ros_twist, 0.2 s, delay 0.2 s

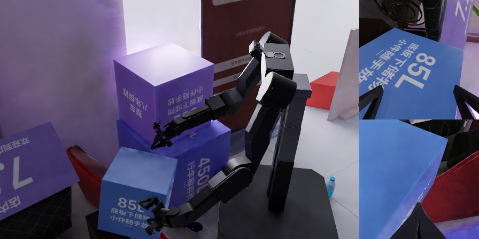R 555 52 594, 69 51 -51, 55 -83 -9, 0. L 510 449 555, 88 -36 -32, 31 -7 95, 98. Camera 202 1562 1825, 12 -82 -56, -99 -14 0

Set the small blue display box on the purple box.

right_twist: {linear: {x: -0.002, y: 0.008, z: 0.004}, angular: {x: 0.00, y: 0.00, z: 0.00}}
right_gripper: {position: 0.000}
left_twist: {linear: {x: 0.004, y: 0.005, z: 0.008}, angular: {x: 0.00, y: -0.02, z: 0.01}}
left_gripper: {position: 0.099}
